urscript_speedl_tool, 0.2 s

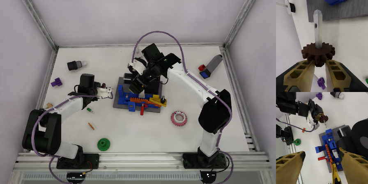R -27 754 477, -62 78 6, 40 25 88, 79. L -239 885 530, 9 74 67, -9 67 -73, 24. Camera 966, -2 87 49, 100 2 0

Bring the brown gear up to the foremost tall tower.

speedl(in_tool([0.008, 0.003, 0.020, 0.01, 0.00, 0.01]), a=5) # right
rq_move(37) # right
speedl(in_tool([0.030, 0.013, -0.005, -0.01, 0.01, 0.03]), a=5) # left
rq_move(255) # left
